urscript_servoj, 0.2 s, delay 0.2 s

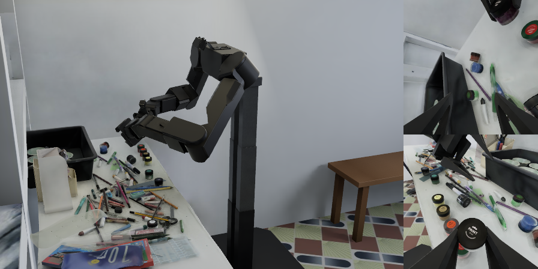R joints -2 42 24 -110 -37 27 19, 465 -126 95, 52 79 -32, 85 -53 5, 32. L joints 49 -32 -65 97 -10 -34 1, 553 -15 123, 29 -85 -45, -56 23 -80, 55. Torso joints 20. Base. Camera 838 1851 806, -30 -89 -34, -95 32 0
servoj([-0.0394, 0.7317, 0.4158, -1.9209, -0.6383, 0.4730, 0.3392]) # right
rq_move(173) # right
servoj([0.8549, -0.5642, -1.1417, 1.6993, -0.1679, -0.5853, 0.0096]) # left
rq_move(115) # left
set_torso([0.020])
set_base([0.000, 0.000, 0.0000])

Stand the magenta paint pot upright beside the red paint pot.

servoj([0.0379, 0.7644, 0.3895, -1.9764, -0.6715, 0.3382, 0.5033]) # right
rq_move(201) # right
servoj([0.7642, -0.4787, -1.0611, 1.6727, 0.0273, -0.5353, -0.2521]) # left
rq_move(112) # left
set_base([0.000, 0.000, 0.0001])
